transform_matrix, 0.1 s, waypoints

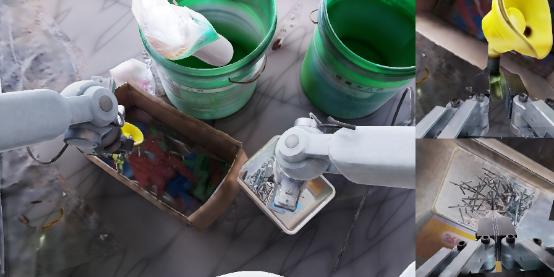R 291 -245 106, 1 1 -100, 53 85 1, 1. L 423 97 201, 0 0 -100, -29 -96 0, 11. Camera 103 -26 1188, 31 -7 -95, -24 -97 0
right matrix: -0.847 0.532 0.007 0.291 0.532 0.847 0.005 -0.245 -0.003 0.008 -1.000 0.106; gripper: 0.001
left matrix: 0.958 -0.285 0.003 0.423 -0.285 -0.958 0.004 0.097 0.001 -0.004 -1.000 0.201; gripper: 0.011

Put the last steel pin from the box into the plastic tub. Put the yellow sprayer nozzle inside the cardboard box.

right matrix: -0.843 0.539 -0.003 0.282 0.539 0.843 0.005 -0.256 0.005 0.003 -1.000 0.079; gripper: 0.000
left matrix: 0.958 -0.286 0.004 0.429 -0.286 -0.958 0.002 0.077 0.004 -0.003 -1.000 0.183; gripper: 0.000
